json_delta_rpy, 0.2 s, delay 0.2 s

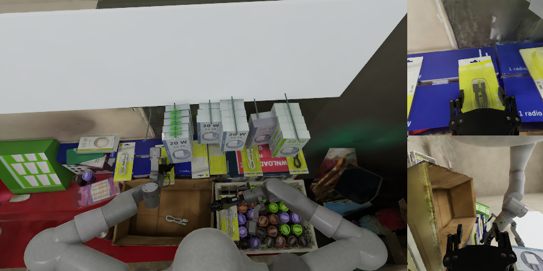R 260 -19 277, -19 96 -19, 6 20 98, 60. L 488 206 242, 79 -3 -61, -3 -100 0, 69. Camera 71 11 1237, 49 -1 -87, -5 -100 -2

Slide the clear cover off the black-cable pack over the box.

{"left": {"position": {"x": 0.4, "y": -1.0, "z": -4.7}, "rotation": {"roll": -0.1, "pitch": 0.4, "yaw": 1.3}, "grip": 0.99}}
